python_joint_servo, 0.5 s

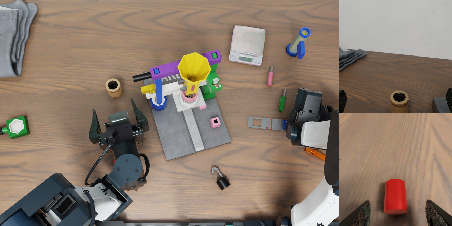R joints -10 110 34 18 55 52, 289 -444 29, 16 -86 -48, -98 -17 -1, 51. L joints -46 87 7 79 -62 -1, 292 171 176, 96 29 -1, 29 -96 -1, 90. Camera 22 38 925, 33 0 -95, 0 -100 0
right.servo_j([-0.175, 1.914, 0.592, 0.323, 0.960, 0.915])
right.gripper.move(0.051)
left.servo_j([-0.797, 1.518, 0.129, 1.371, -1.073, -0.016])
left.gripper.move(0.090)

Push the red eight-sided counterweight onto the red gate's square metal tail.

right.servo_j([-0.229, 1.971, 0.596, 0.435, 0.898, 0.822])
right.gripper.move(0.050)
left.gripper.move(0.091)
